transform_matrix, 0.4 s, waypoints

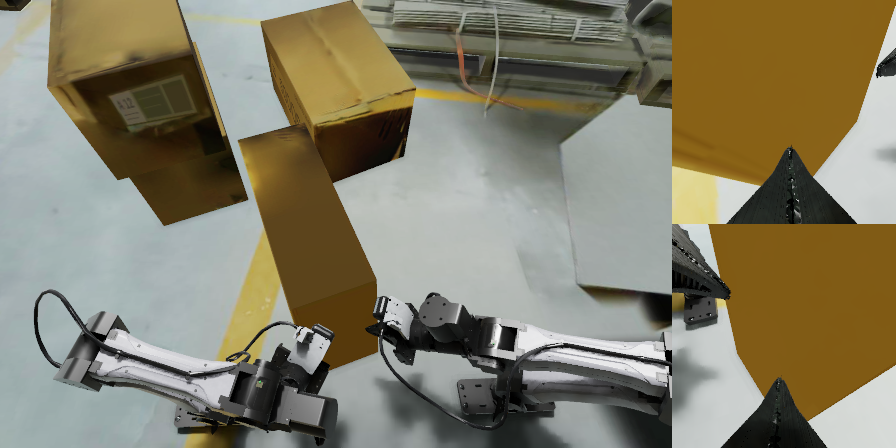R 111 -19 158, 28 81 -52, 94 -34 -2, 0. L 83 99 163, 71 -34 -61, -51 -85 -12, 0. Camera -140 49 940, 55 0 -83, -4 -100 -2
right matrix: 0.195 0.940 0.279 0.111 0.481 -0.340 0.808 -0.019 0.854 -0.023 -0.519 0.158; gripper: 0.000
left matrix: 0.484 -0.507 0.714 0.083 -0.395 -0.854 -0.338 0.099 0.781 -0.118 -0.613 0.163; gripper: 0.000

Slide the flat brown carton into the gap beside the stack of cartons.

right matrix: 0.119 0.916 0.383 0.135 0.309 -0.401 0.862 -0.011 0.944 0.016 -0.331 0.193
left matrix: 0.373 -0.470 0.800 0.097 -0.325 -0.874 -0.362 0.103 0.869 -0.124 -0.479 0.176
